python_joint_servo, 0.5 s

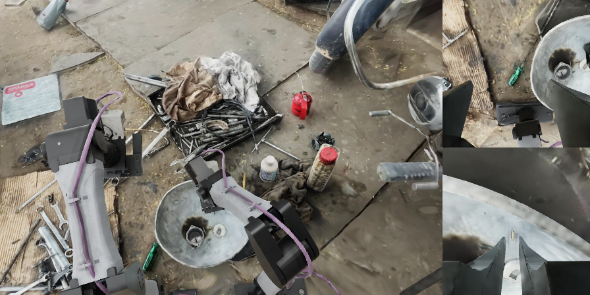R joints 30 91 56 -38 8 23, 267 -18 0, 32 3 -95, 10 -100 0, 15. L joints 11 87 110 -87 6 11, 282 201 253, 46 -2 -89, -3 -100 1, 87. Camera -87 -28 852, 57 -4 -82, -10 -99 -2
right.servo_j([0.526, 1.585, 0.980, -0.661, 0.140, 0.401])
right.gripper.move(0.015)
left.servo_j([0.187, 1.510, 1.927, -1.512, 0.106, 0.186])
left.gripper.move(0.087)

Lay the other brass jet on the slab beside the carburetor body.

right.servo_j([0.525, 1.593, 0.969, -0.643, 0.143, 0.403])
right.gripper.move(0.014)
